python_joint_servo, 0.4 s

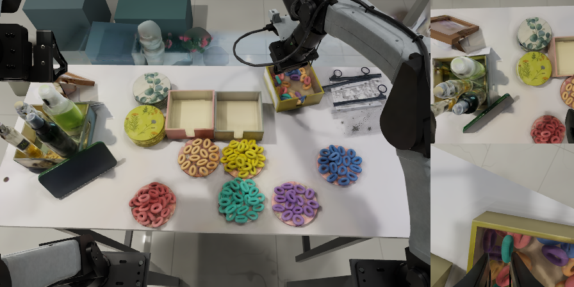R joints 23 139 124 -59 -7 0, 484 -82 65, 19 21 -96, 42 -90 -11, 17. L joints 13 76 98 -84 7 12, 273 352 325, 49 -1 -87, -1 -100 0, 98. Camera -23 52 679, 43 4 -90, 3 -100 -2
right.servo_j([0.403, 2.426, 2.158, -1.038, -0.117, 0.001])
right.gripper.move(0.017)
left.servo_j([0.227, 1.329, 1.716, -1.460, 0.119, 0.205])
left.gripper.move(0.098)

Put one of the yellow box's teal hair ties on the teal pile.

right.servo_j([0.404, 2.432, 2.166, -1.051, -0.121, -0.001])
right.gripper.move(0.016)
